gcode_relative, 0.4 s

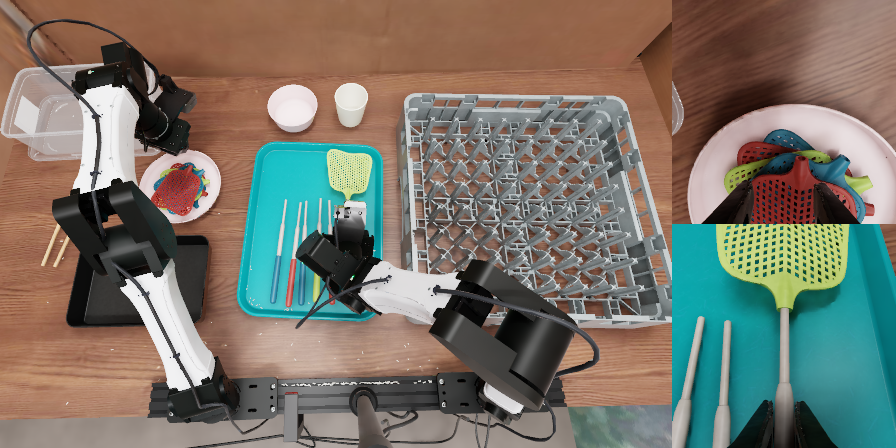R 330 9 39, 77 -5 -64, -8 -100 -2, 9. L 507 369 98, 19 0 -98, -36 -93 -6, 30. Camera 70 35 793, 33 0 -94, -2 -100 -1

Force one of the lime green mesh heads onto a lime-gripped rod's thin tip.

T1 G91 G1 X0.0 Y0.0 Z-9.8 A0.1 B-0.1 C0.1 S0.0
T2 G91 G1 X-0.5 Y0.7 Z-0.6 A-0.1 B0.1 C0.0 S30.0
